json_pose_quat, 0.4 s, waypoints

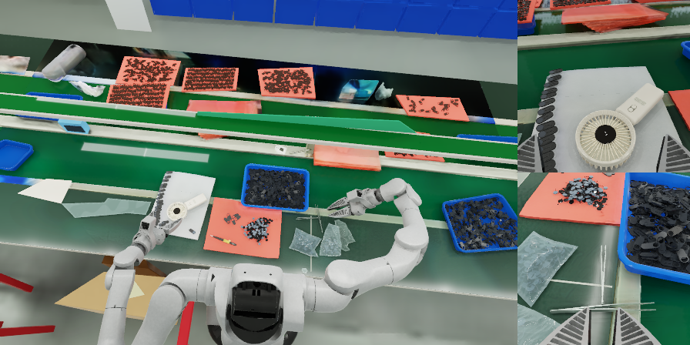R 443 -324 76, -6 66 -75, 100 9 0, 24. L 335 420 120, 78 -12 -61, -16 -99 -1, 119. Camera -132 5 1424, 49 2 -87, 8 -100 3
{"right": {"position": [0.443, -0.324, 0.076], "rotation": [0.263, -0.630, -0.691, -0.239], "gripper": 0.024}, "left": {"position": [0.335, 0.420, 0.120], "rotation": [0.030, 0.895, -0.075, 0.439], "gripper": 0.119}}

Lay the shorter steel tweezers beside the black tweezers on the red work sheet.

{"right": {"position": [0.443, -0.323, 0.077], "rotation": [0.262, -0.629, -0.691, -0.240], "gripper": 0.026}, "left": {"position": [0.327, 0.419, 0.129], "rotation": [0.034, 0.896, -0.073, 0.436], "gripper": 0.120}}
